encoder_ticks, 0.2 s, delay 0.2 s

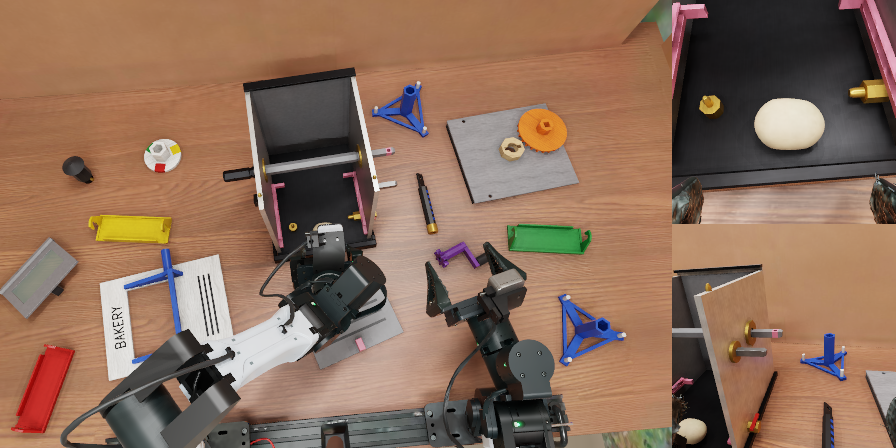R joints -1 2 1 0 -15 6, 240 -211 215, 97 24 0, 24 -97 -8, 92. L joints -54 102 50 -2 -39 -42, 311 -6 73, 76 0 -65, 0 -100 0, 79. Camera 54 -9 947, 34 -2 -94, -9 -100 -1
2031,2068,2065,2049,1876,2113,92,1429,3211,2613,2022,1606,1575,79

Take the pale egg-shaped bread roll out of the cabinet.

2031,2068,2065,2049,1876,2113,92,1467,3265,2616,2110,1632,1630,79
